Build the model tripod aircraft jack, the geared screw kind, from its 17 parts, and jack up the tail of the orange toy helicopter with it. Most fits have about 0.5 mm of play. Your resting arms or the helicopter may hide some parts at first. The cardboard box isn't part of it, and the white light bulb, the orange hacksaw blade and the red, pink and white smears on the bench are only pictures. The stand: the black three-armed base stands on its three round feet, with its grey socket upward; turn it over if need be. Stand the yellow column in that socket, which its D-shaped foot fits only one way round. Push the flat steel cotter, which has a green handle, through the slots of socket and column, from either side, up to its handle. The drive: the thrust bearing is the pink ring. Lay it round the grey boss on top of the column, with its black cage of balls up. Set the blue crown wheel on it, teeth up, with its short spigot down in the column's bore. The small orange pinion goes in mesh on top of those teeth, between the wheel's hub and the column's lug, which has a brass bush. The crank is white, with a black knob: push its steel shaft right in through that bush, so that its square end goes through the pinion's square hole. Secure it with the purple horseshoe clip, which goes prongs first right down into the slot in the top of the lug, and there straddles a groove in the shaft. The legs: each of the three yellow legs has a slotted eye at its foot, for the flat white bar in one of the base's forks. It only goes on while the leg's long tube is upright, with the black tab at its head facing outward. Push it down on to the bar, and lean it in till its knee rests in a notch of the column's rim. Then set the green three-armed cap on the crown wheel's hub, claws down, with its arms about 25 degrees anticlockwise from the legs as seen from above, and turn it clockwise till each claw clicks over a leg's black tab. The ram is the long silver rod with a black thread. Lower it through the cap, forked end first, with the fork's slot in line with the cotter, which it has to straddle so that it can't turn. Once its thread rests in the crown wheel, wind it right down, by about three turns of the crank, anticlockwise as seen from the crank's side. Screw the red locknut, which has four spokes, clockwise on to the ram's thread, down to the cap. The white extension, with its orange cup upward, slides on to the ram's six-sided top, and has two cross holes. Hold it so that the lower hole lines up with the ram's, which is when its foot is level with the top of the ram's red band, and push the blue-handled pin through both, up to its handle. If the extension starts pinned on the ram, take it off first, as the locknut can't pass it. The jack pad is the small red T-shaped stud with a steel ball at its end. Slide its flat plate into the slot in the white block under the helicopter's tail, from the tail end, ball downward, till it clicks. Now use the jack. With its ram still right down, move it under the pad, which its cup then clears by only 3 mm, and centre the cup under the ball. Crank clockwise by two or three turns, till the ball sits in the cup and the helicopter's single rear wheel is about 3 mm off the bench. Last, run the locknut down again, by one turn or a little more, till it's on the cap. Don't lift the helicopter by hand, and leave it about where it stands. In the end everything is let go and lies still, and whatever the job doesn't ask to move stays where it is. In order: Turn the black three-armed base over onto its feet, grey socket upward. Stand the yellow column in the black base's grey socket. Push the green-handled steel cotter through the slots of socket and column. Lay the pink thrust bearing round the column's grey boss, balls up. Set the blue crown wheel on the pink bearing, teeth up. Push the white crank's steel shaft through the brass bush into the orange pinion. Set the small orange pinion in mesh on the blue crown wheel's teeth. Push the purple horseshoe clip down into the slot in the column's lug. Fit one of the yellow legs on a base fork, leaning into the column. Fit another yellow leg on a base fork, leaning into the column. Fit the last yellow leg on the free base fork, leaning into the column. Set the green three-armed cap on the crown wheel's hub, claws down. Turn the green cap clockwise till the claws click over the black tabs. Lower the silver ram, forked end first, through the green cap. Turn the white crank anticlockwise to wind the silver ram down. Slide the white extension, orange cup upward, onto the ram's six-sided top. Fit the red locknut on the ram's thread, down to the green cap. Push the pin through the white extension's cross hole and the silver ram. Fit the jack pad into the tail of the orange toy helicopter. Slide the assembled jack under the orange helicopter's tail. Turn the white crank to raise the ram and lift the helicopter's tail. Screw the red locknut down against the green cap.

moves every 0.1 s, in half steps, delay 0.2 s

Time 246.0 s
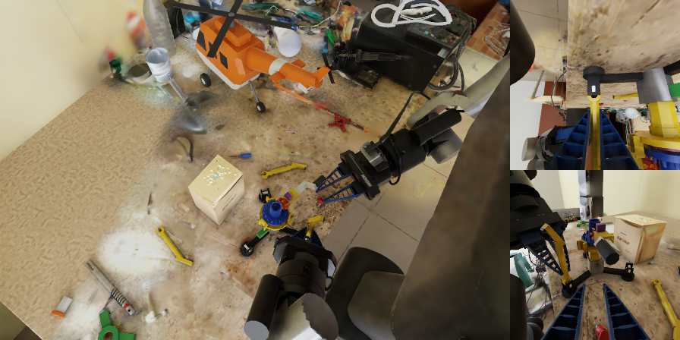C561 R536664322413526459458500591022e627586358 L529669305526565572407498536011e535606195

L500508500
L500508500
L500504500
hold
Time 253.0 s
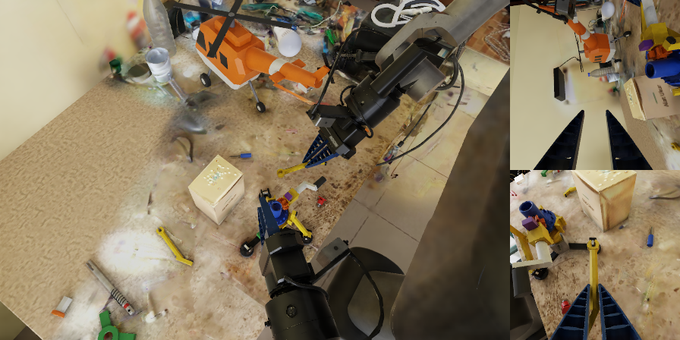C561 R530660339440572465468518593010e612560380 L501629304477513596491598484028e558595190

R464422433444520494490
R453428432444522494491
R449432428442524495490
R428444430452524503491e506568486
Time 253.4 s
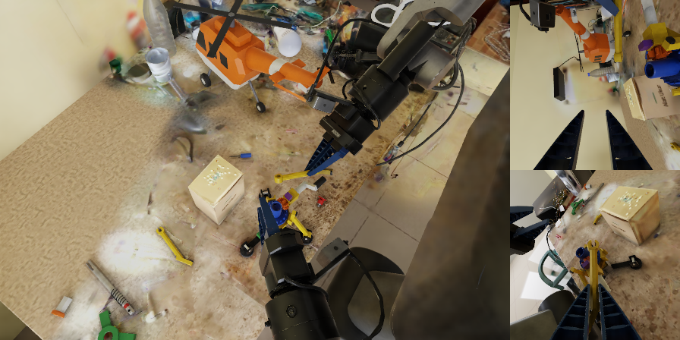C561 R526643325437557448484556581010e606551383 L501629304477514596491598484028e556595188

R412458434458526507490e520606471
R421476456473524508491 Le486500491
R439492471486518505491 Le485500489
R468498488494510502490
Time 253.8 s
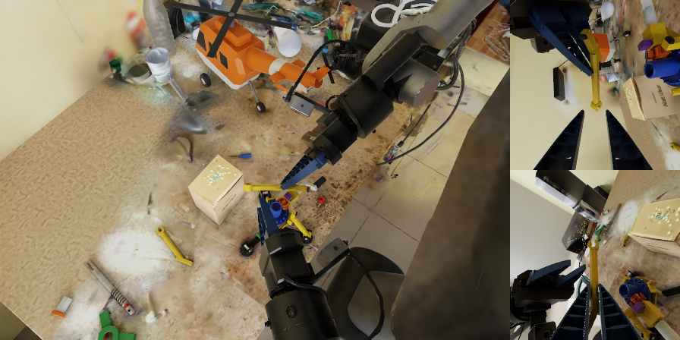C561 R510632311427538443494579561010e605563381 L501629304477514596491598484028e556595188

R492498497
R500504503
hold
hold
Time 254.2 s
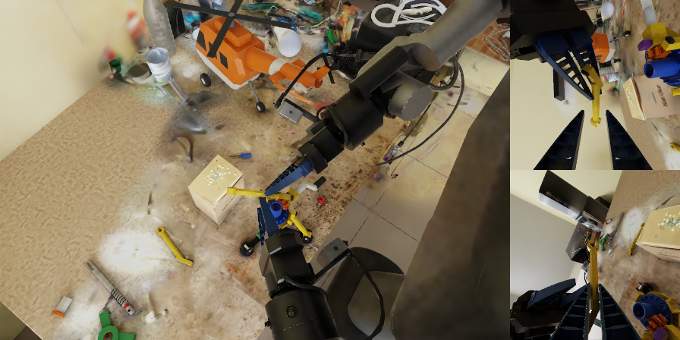C561 R504631309423534446496582558010e607573377 L501629304477514596491598484028e554595187

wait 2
L495504515501504501500
L489506533503506503500
L491504535
L493502528
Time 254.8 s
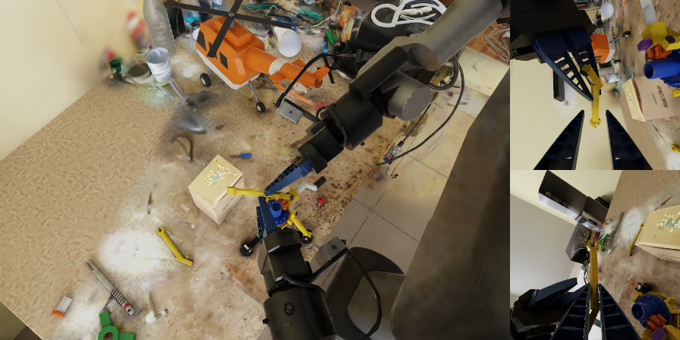C561 R504632309423534447496582558010e607573377 L500630306479513597491598484028e553596188

L496502522
L497500518
L499500511500500500473
L498500504500500500473
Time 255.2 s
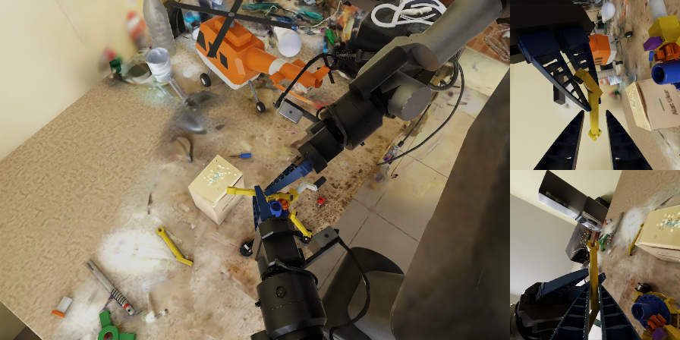C561 R504632309423534447496582558010e607573377 L499631311480513597490598485028e548600190

L500500500500500500485
L500500500500500500491
L500500500500500500491
L500500500500500500491
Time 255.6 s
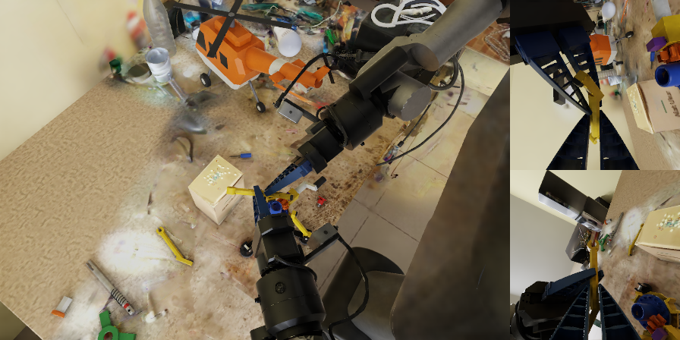C561 R504632309423534447496582558010e607573377 L499631312480512597490598485010e548600191

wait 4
R501500499500500500514
R500500500500500500512
R500500500500500500509
hold
hold
hold
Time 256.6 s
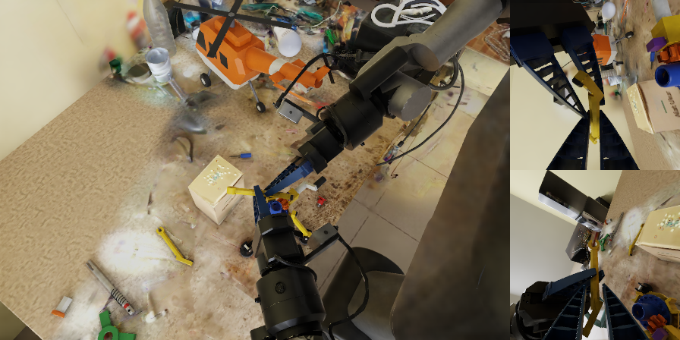C561 R504631309423534446496582558021e607572377 L499631312480512597490598485010e548600191

R514494509
R527488519
R530454522
R527422519
R504394520508490506500
R490392522517480507500
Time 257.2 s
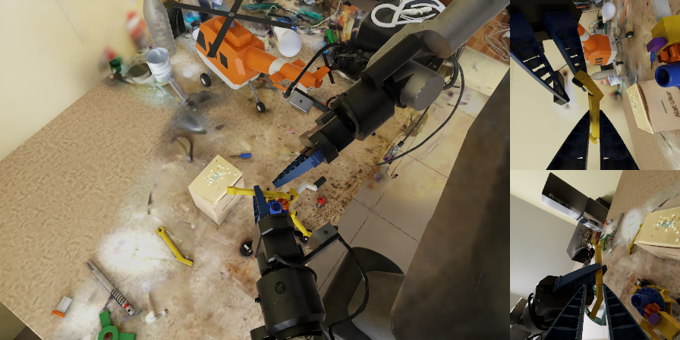C561 R509625312423534446496582558021e609564380 L499631312480512597490598485010e548600191

R465414536532464517500 L499510496500500484491
R456444547542452524500 L496520490501498467491e462496478
R450470561549444526500e406410506 L497530487500498455491
R445478568555436529500e407432497 L497538487499498442491
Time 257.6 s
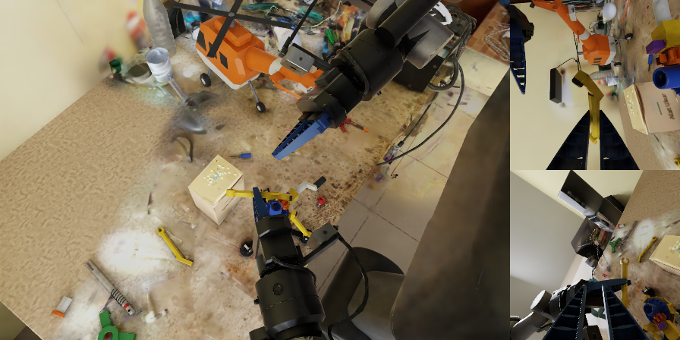C561 R507608316429535439483575564021e603543384 L498632311480514597499599485010e545600189

R443486572556438527500e411454493 L495540486499498439491
R442488565549446526500 L497538484499498439491e443492484
R449492554542450524500 L495540483501496438491
R450498552541452522500 L494540484501496441491
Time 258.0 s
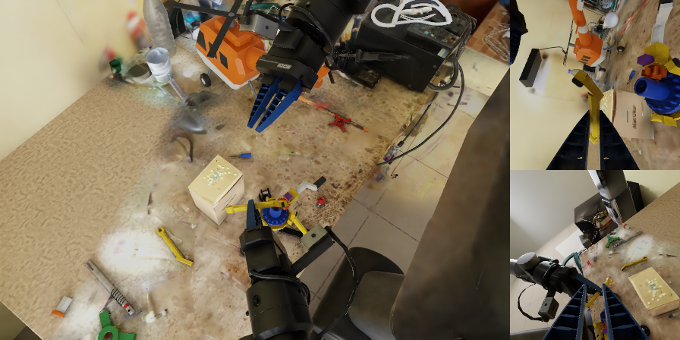C561 R498605327450547427443545569021e586532384 L497640308485521596541590487011e532598184

R450510552541452522500e429526486 L491540484499496439491e448492495
R450522552540450524500e426540483 L494538484499498439491
R455558543530460519500 L494538484501498438491
R465594533526468514500 L493540483501496438491
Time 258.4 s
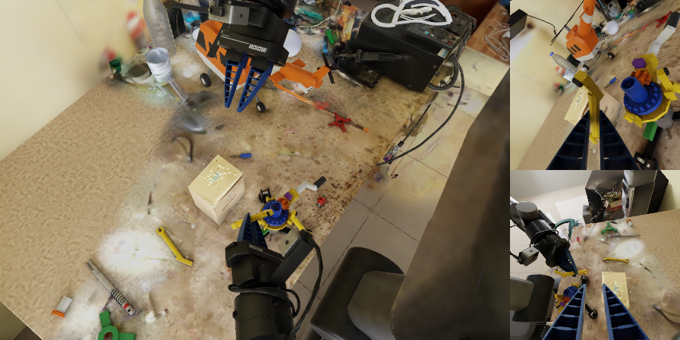C561 R489606338468563429415514551021e570533381 L496648305492526596577562489011e524597183

R485594516514482506500 L493540483499496439491
R496576504 L493540483499496439491
R500540500e497538497 L494532487500498452491
R500514500e504522502 L494524490501498465491
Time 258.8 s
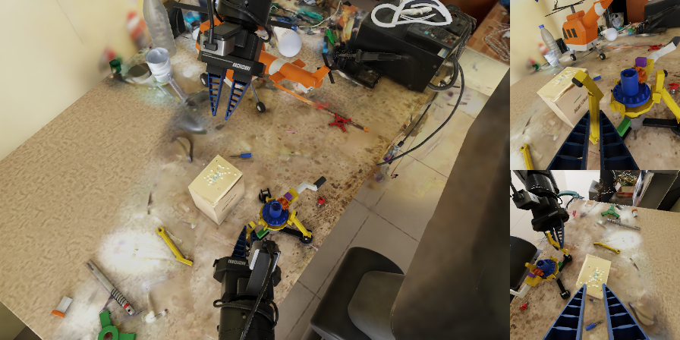C561 R483621344476571434406500534021e559543377 L495656301502527596598521492011e517597185

R497498497 L496510496501500483491
hold
hold
hold
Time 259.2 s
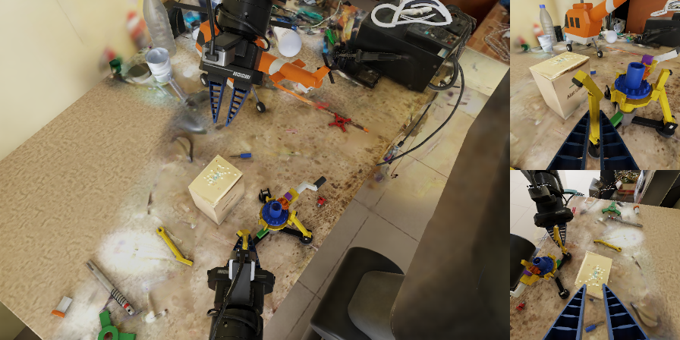C561 R483625343476571434406500534021e558547376 L494660299506526596600500494011e513598187

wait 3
L500504500
L500508500
L500508500
L499504501
L499506501
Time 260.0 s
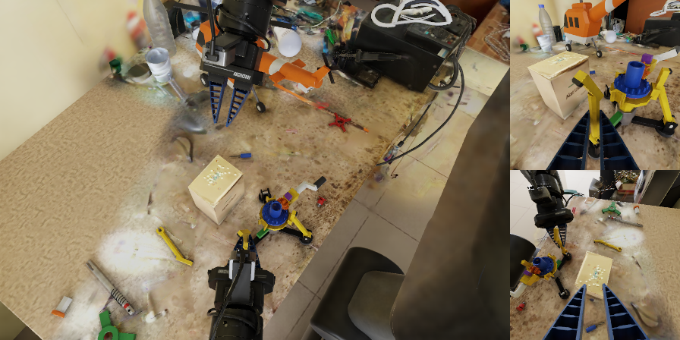C561 R483625343476571433406500534021e558547376 L494661299507526596600500493011e513599188

L500506503e489498502
L499506501e489498502
L499510499
L499510499
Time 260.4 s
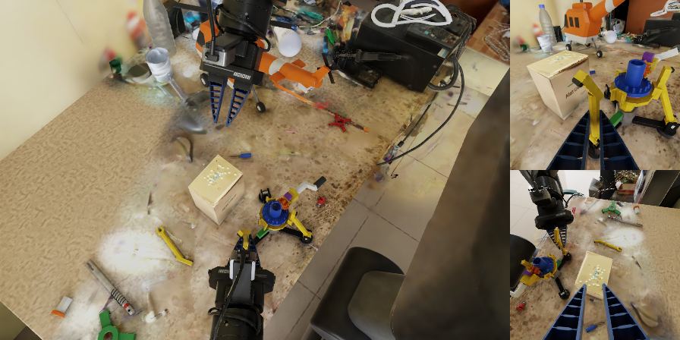C561 R483625343476571433406500534021e558547376 L494662300507525597600500493011e512599189

L500506500
hold
hold
hold
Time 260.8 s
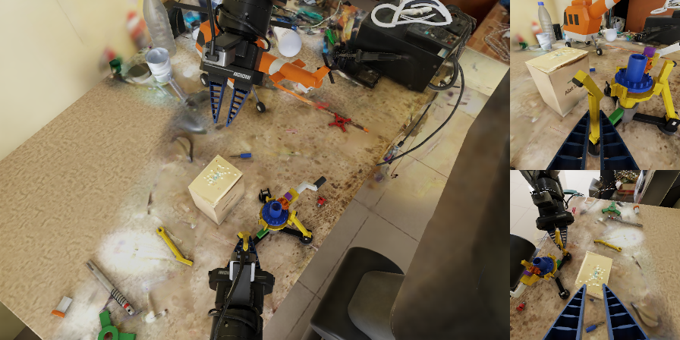C561 R483625343476571433406500534021e558547376 L494664299507526596600500493011e512599189

hold
L501504501
L500508500
L500508500
L499506501
L500508500
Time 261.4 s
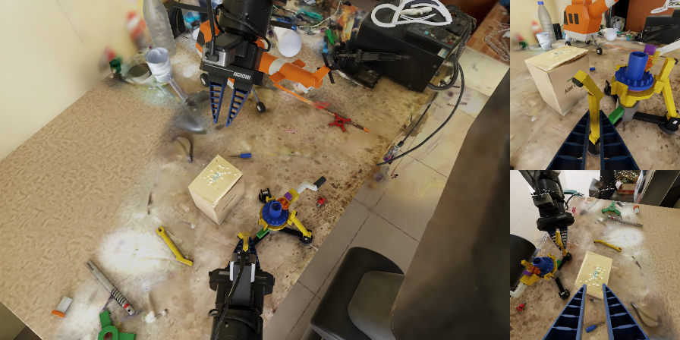C561 R483625343476571433406500534021e558547376 L494665299507526596600500493011e512600190

L500508500
hold
hold
hold
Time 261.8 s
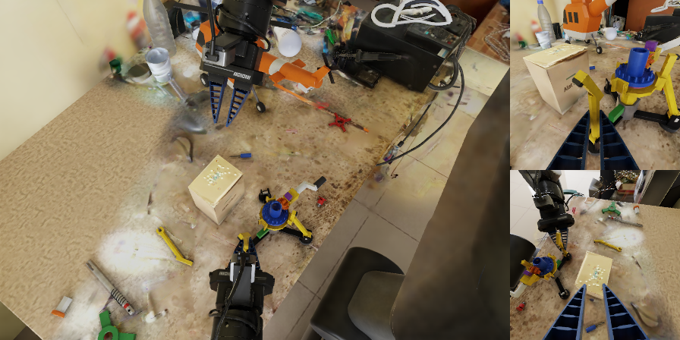C561 R483625343476571433406500534021e558547376 L494666299507525597600500493011e512600191

hold
L503502503492500509491
L505502506486500518491
L505502503488500513491
L504502502489500512491
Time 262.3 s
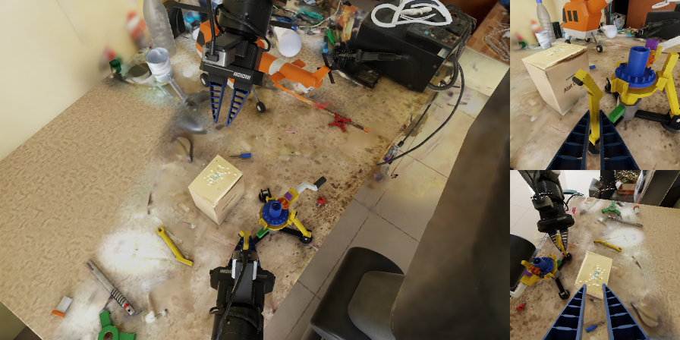C561 R483625343476571433406500534021e558547376 L494666300505529596600504493011e512600190

L505502503486500515491
L505502503486500515491
L507502502488502516491
L507502502486502518491
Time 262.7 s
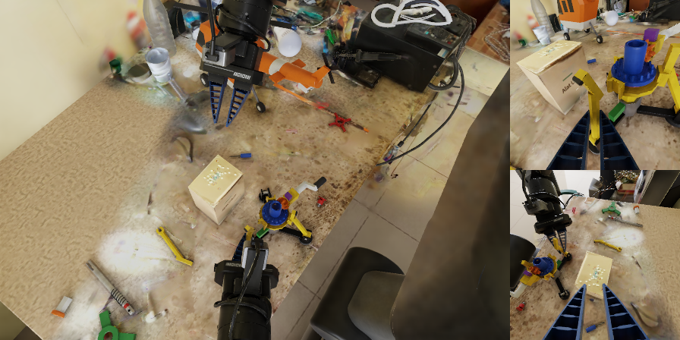C561 R483625343476571433406500534021e558547376 L495667301502537593599513493011e510598188

L506502500488500513491
L507504502488500513491
L505504503485502516491
L506504500486502515491
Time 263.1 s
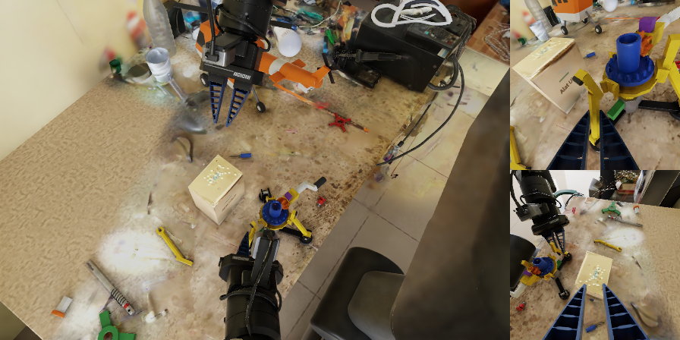C561 R483625343476571433406500534021e558547376 L496667302497545589597523491011e505595187

L506504500488500513491
L504504502486500515491
L506504500488502513491
L503502500493502507491
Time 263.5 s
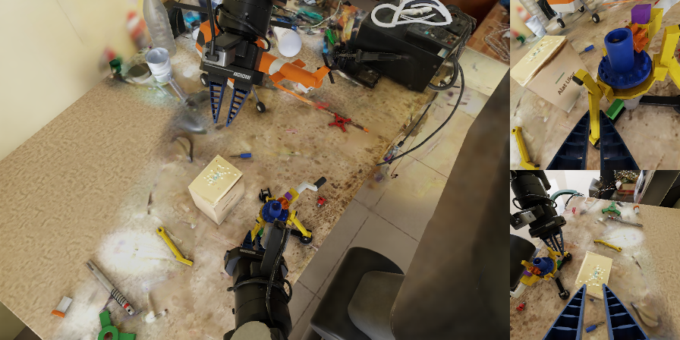C561 R483625343476571433406500534021e558547376 L497668303492553584594533489011e498593189

hold
Le509502495
Le510504494
hold
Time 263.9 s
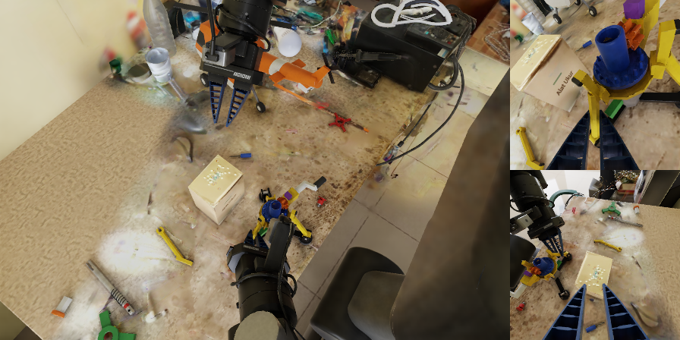C561 R483625343476571433406500534021e558547376 L498668303490556582592536486010e494592192

hold
hold
L501500499501498499514
L501500499501498499512
L501500499500500500509
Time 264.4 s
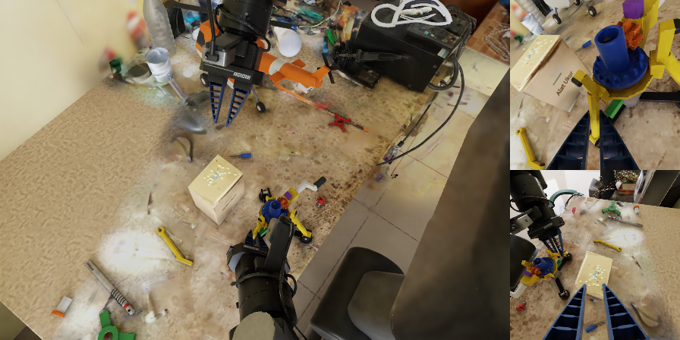C561 R483625343476571433406500534021e558547376 L498668303490556582592536486011e495592191

hold
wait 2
L501488486
L502478472
L485456486513518518506
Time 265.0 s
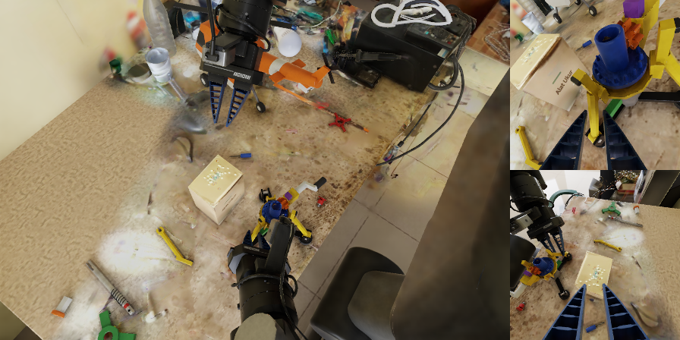C561 R483625343476571433406500534021e558547376 L498668303490556582592536487021e496592190

L470436511525534534506
L452436527531540542506
L447442536534542545500
L431462534526544544500
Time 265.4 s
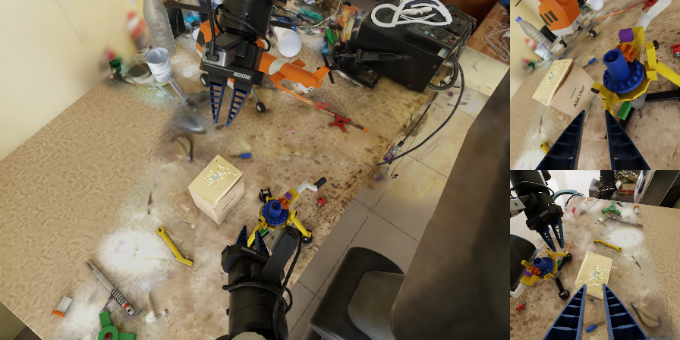C561 R483625343476571433406500534021e558547376 L495657303498544590582552477026e498590186

L416476529516548545500
L396506518496550546500
L386532507479550543500
L381552496469552543500
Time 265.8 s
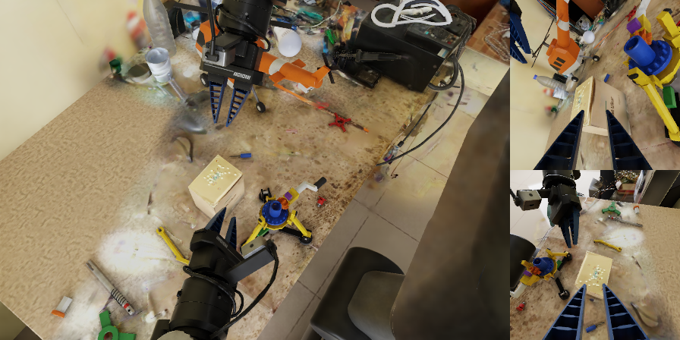C561 R483625343476571433406500534021e558547376 L483652309519533592550578462028e498595194

L381554496466552543500e411470635
L408546496463548543500e436468624
L435534499465544542500
L459530493463546543500
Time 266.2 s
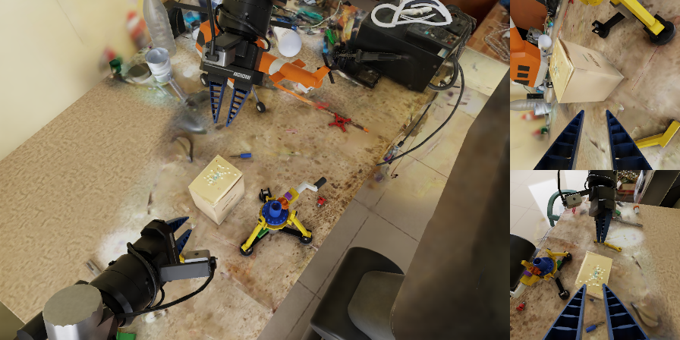C561 R483625343476571433406500534021e558547376 L461663307536560571506574433028e478589215

L472526490460546546500
L484522491460544546500
L488522489460544546500
L494520490462546544500
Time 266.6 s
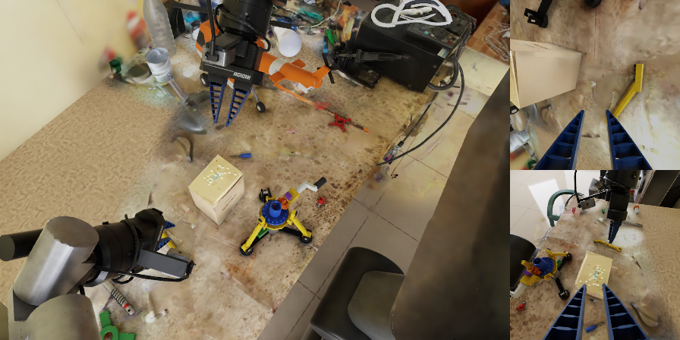C561 R483625343476571433406500534021e558547376 L452669304530587539463548421028e471581230

L494518490462546544500
L496514493469536538500
L499510496477528528500e511506533
L500506497488514513500e509510516
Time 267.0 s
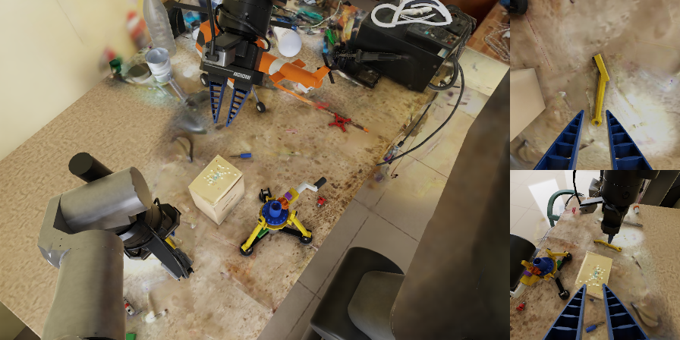C561 R483625343476571433406500534021e558547376 L450674301507599507430510429028e470577240

L505502503
hold
hold
hold
